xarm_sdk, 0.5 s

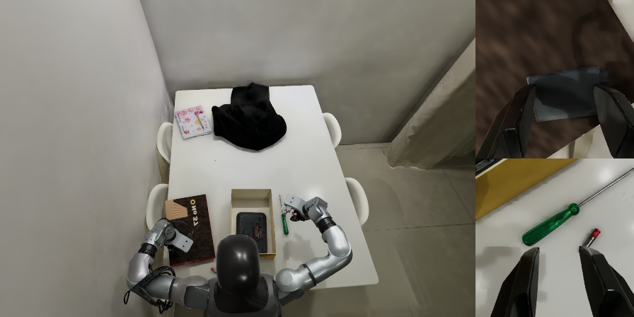R 293 -234 114, 16 31 -94, 84 -54 -4, 30. L 207 244 47, -12 -20 -97, -86 51 0, 47. Camera -94 23 1164, 54 -3 -84, -4 -100 1
right.set_servo_cartesian([292.5, -233.8, 113.9, -177.6, -20.4, 56.4])
right.set_gripper_position(317)
left.set_servo_cartesian([206.8, 243.5, 46.7, 179.8, -13.5, -120.7])
left.set_gripper_position(489)

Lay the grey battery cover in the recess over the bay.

right.set_servo_cartesian([311.3, -258.6, 76.2, -179.7, -26.7, 46.7])
right.set_gripper_position(316)
left.set_servo_cartesian([206.9, 243.4, 46.7, 179.8, -13.6, -120.6])
left.set_gripper_position(483)
